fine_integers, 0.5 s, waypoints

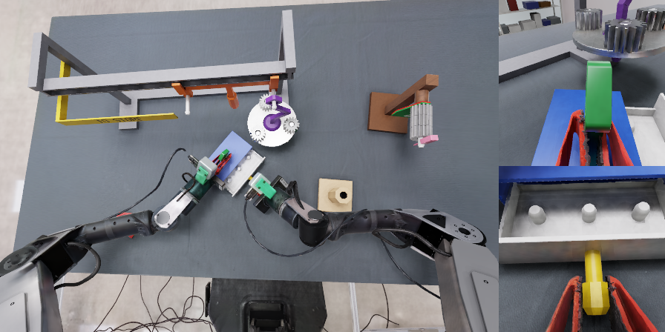R 355 16 12, 51 58 -64, 74 -67 0, 15. L 433 101 68, 75 -62 -24, -65 -76 -5, 10. Camera 304 -8 717, 15 7 -99, -2 -100 -7
35450,1562,1247,-23406,-10433,-11029,1527,43256,10089,6819,20508,-8019,16406,994

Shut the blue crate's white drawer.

38794,5775,1524,-23304,-10381,-11196,0,42524,9179,6572,20385,-8069,16088,0
